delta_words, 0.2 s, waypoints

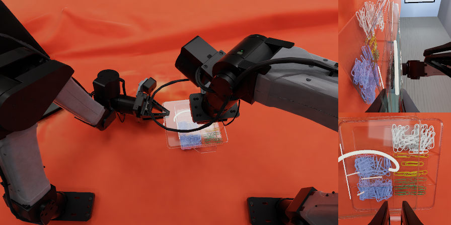R 94 441 180, -1 99 12, 99 0 12, 14. L -20 503 214, 97 9 -20, 8 -100 -3, 14. Camera 565, -1 92 40, 100 1 0

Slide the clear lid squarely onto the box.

R right 0 tipaway 0 open 1 L down 3 near 2 tipnear 1 tipleft 1 close 5
